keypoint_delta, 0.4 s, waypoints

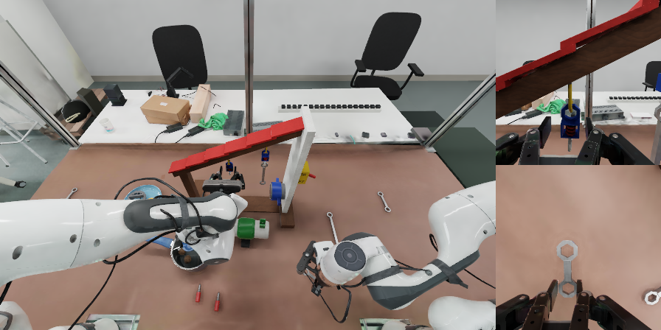R 273 869 120, 4 100 -1, 61 -1 79, 27. L -79 609 468, 2 12 99, 100 -1 -2, 49. Camera 930, 0 78 63, 100 0 0

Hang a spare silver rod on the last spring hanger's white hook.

R461451522533500538503496494 L501509500507505500498503501
